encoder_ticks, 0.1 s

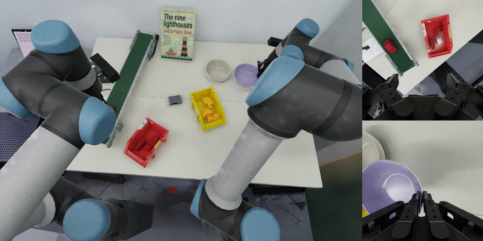R joints -207 -58 89 -115 -78 -28, 649 -372 114, -1 24 -97, 0 -97 -24, 5. L joints -205 -116 117 -88 -91 18, 321 244 339, -4 1 -100, -69 -73 2, 85. Camera 31 -18 931, 41 1 -91, 5 -100 1
-307,1394,3059,743,1160,1735,5,-284,725,3379,1041,1015,2256,85

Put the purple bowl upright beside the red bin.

-307,1381,3051,758,1160,1735,0,-284,725,3379,1041,1015,2256,85
